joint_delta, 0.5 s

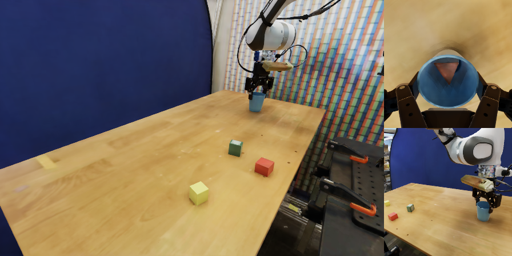R joints -15 37 -16 -105 16 140 -11, 554 -322 64, -1 1 -100, -49 -87 0, 76. Camera 230 592 327, 56 -71 -42, -78 -63 3

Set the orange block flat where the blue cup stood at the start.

R505485494493497492507512
